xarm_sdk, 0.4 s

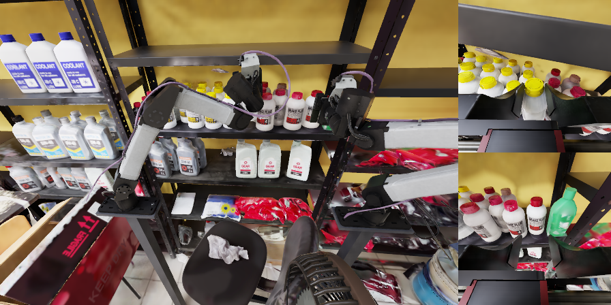R 277 -279 133, 100 -4 2, -4 -100 -1, 62. L 364 5 203, 96 18 21, 16 -98 12, 47. Camera -416 -8 443, 80 9 -59, 9 -100 -3
right.set_servo_cartesian([276.5, -278.9, 133.5, -18.4, -88.5, -163.8])
right.set_gripper_position(602)
left.set_servo_cartesian([363.9, 4.7, 202.8, 30.4, -76.2, 159.5])
left.set_gripper_position(462)

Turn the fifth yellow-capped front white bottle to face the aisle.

right.set_servo_cartesian([276.6, -278.8, 133.3, -17.6, -88.6, -164.6])
right.set_gripper_position(613)
left.set_servo_cartesian([363.4, -6.4, 168.2, 11.3, -78.0, 179.9])
left.set_gripper_position(274)
